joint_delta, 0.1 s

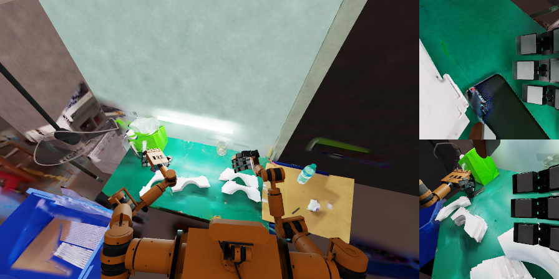R joints 137 -100 -99 -77 -10 80 83, 606 -54 218, -16 99 -3, 9 5 100, 49, tips -132 -51 134, -148 -106 132, -126 -135 130, -103 -161 117. L joints -127 -65 -37 73 45 -74 112, 618 516 25, -34 16 -93, 9 99 13, 56, tips -131 54 134, -160 131 128, -121 145 128, -97 170 117. Camera -74 73 1258, 63 4 -78, 8 -100 1

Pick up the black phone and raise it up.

R500500500500500500500499t500500500i500500500m500500500r500500500 L500500500500500500500494t500499500i500500500m505495499r505495499
